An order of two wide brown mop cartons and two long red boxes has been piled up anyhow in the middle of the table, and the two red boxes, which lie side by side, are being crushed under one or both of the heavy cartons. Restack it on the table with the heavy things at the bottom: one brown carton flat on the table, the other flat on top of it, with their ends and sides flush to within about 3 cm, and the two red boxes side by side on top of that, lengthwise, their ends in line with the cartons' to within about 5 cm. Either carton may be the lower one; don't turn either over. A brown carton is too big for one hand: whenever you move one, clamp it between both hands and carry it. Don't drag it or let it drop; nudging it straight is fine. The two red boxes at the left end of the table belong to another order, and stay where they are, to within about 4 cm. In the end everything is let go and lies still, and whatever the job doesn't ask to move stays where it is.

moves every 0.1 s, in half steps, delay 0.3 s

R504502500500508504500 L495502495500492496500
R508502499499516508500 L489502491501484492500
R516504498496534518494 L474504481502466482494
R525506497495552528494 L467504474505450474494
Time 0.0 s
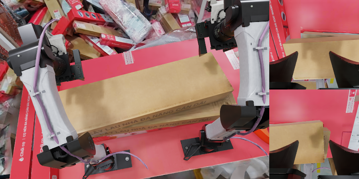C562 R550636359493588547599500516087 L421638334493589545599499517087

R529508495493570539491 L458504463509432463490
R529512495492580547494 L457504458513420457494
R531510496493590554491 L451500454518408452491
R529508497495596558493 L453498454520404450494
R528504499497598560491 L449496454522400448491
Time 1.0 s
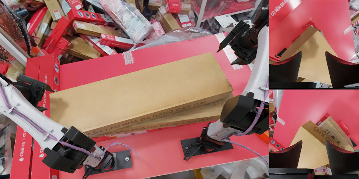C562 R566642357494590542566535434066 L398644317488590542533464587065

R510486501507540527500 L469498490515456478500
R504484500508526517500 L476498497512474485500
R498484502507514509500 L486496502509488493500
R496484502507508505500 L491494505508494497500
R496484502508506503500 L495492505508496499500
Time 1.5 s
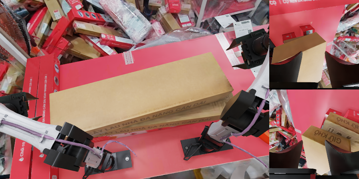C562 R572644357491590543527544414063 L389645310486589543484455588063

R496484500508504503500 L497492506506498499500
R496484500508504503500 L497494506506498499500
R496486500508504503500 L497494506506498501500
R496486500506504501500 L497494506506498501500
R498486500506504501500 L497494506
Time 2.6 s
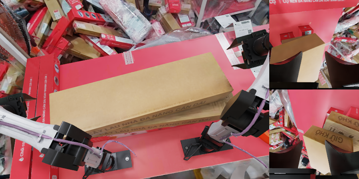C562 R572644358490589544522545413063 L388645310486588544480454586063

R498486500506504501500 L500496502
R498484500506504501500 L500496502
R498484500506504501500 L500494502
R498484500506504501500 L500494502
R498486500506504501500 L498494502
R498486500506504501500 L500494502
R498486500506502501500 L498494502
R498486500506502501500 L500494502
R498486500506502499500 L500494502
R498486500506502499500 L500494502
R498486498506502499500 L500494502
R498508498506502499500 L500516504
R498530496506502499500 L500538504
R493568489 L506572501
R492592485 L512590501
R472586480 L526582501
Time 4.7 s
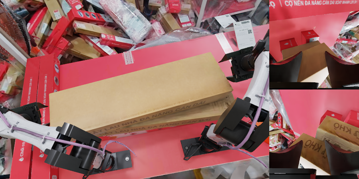C562 R568663355490589545522547414063 L390665310486588545478453585063

R391480483505480541500 L582478538521518478500
R362470477505470557500 L607472549530524469500
R350456478510466564500 L614460556534526466500
R339444478514464568500 L622448561541528465500
R339422480518464569500 L621428565544528467500
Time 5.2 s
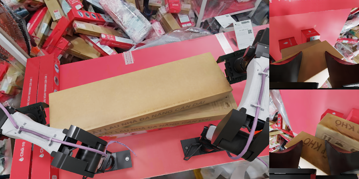C562 R565663355494588547523547415063 L392666311485588546479452585063

R337404482522462569500 L623408567548528470500
R339384482522464569500 L624390572548526468500
R341364485524464569500 L628372574549524466500
R344358507524466569500 L643366602549526460500
R345364530522466571500 L658370628548528451500
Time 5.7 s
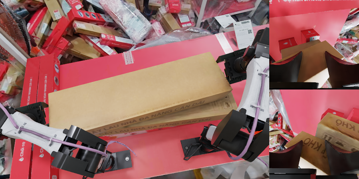C562 R565662354494588547523547415063 L392664311484587546480452585063

R346382556519464575500 L676388662545534445500
R344392572517464575500 L691400682544538439500
R340396587519464575500 L707406700542544439500
R333394599521462573500 L721400708542550437500
R324390604523460573500 L735392708542556435500
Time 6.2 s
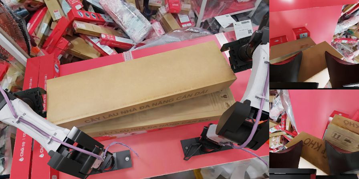C562 R568653363496587548521548415063 L393655324482587546484451586063

R314386604523456573500 L748390699540560434500
R303388593523454573500 L756394680538562434500
R293392582524450571500 L764396663536566434500
R282414556522448571500 L761418626534566434500
R271432541522446571500 L760434600532566433500
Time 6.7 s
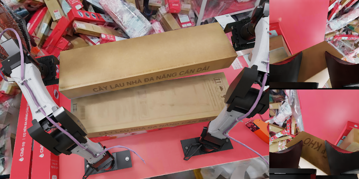C562 R576652387498587548515548414063 L399654359486587547488451587063

R266458520520444571500 L754458565532566435500
R261478509520444571500 L750474550532564435500
R259506493513442572500 L750498534528564435500
R262516485511442572500 L749506526526564435500
R262510487514444570500 L748504528528564435500
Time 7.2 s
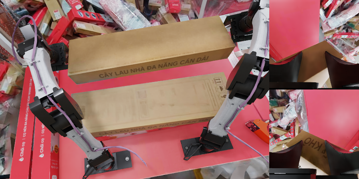C562 R579658400498586550513550414063 L403661377489587548490451586063

R262508489516444570500 L748502532530564435500
R261508491516444570500 L748500532530564435500
R261510491513444572500 L748504534528564435500
R261506491511444572500 L748500534526564433500
R261508491507444573500 L750502534522564432500
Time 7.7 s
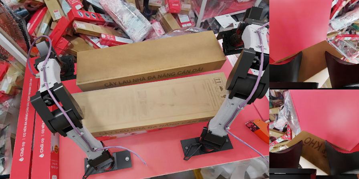C562 R579682401497587549512549414063 L403684377489587547490452587063

R261496491507444573500 L750488534522566432500
R261482491507444573500 L749474536522566432500
R261460491509444572500 L749452536524564432500
R261448493509444572500 L749440536524564432500
R261444493509444572500 L749436536524564432500
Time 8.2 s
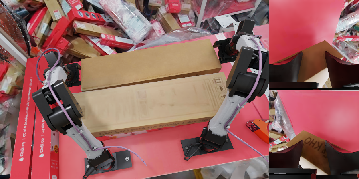C562 R579695401498587550512550414063 L402698377489587548490451586063

R261444493509444572500 L749434538524564432500
R261444493509444572500 L749434538524564432500
R261444493509444572500 L749434536524564432500
R261444493509444572500 L749434538524564432500
R261444491509444572500 L749434538524564432500
R262452485507444573500 L747444536524566432500
R261462479507446573500 L745452536524568432500
R262480473505446573500 L744474530520566432500
R262494469501448573500 L745490526516566431500
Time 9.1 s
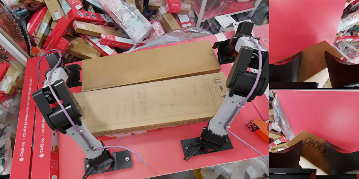C562 R579697401498587550512550414063 L402699378488587549490450586063

R269506464496448570500 L740506515508562431500
R275516463490450567500 L737516507502558432500
R325506481495462554500 L682506512504544448500
R378510493498476536500 L625508513504530464500
R436508494497488522500 L566508504500514480500
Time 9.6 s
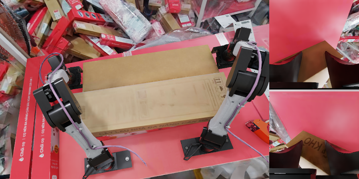C562 R579703398499587549512548413063 L402705377488587548492451587063

R493508495497502508500 L507508495499500494500
R518500482497502508500 L487494474497500494500
R544492467497502506500 L467480454497500494500
R548478453497500506500 L461452441
R546464451 L455422440502504502500
R522440438500494500507 L464376431502508504506
R507420424500492498507 L469348426503510504506
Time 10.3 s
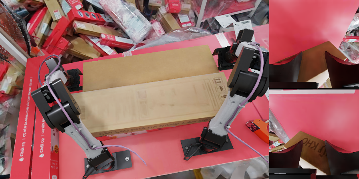C562 R582704395497589546508546411063 L400706372492589544488455589063

R502406403498492498511 L468324418505510507511
R503402390496492498507 L473318408507510509508
R503398377494490497510 L488342396503512508511
R503398375494490497507 L501370391501512508506
R505400380496490498508 L509418390499514508508
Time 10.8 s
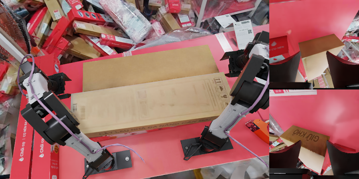C562 R586693377494592539506539408073 L395685351499593536484465592073

R508400388499488494505 L509450392499514508505
R513404407501488492500 L512474401497514506500
R514408419503488490500 L520490406494512501500
R513430443505488491500 L517496429494512501500
R511448459505488491500 L512494449496512502500
